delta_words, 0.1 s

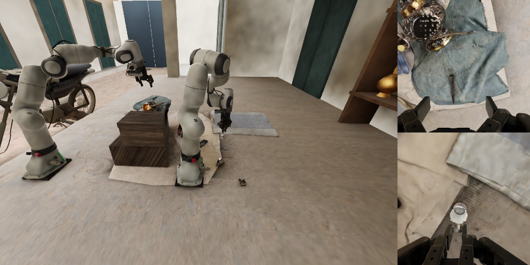R 217 660 1212, 0 100 -2, 89 1 46, 19. L -433 330 1376, 9 95 29, -95 0 31, 88. Camera 745, 0 49 87, 100 0 0

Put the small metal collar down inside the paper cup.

R left 6 down 7 away 10 tipaway 0 close 19 L right 0 close 1
